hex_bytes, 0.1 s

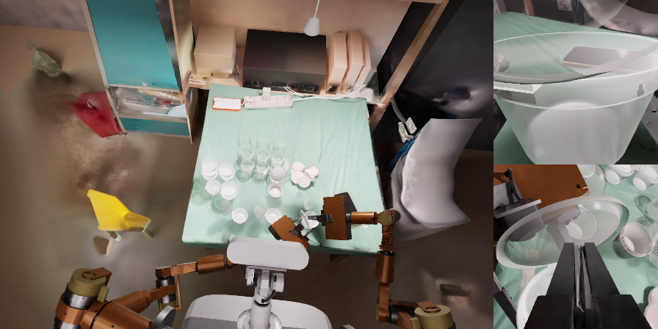R 274 1241 364, -74 65 19, -4 -33 94, 0. L 273 1331 369, 76 24 60, 61 5 -79, 58. Camera 1441, 2 90 43, 100 -2 0

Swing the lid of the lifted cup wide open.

8367E7829800800800FFF800800800800800800658
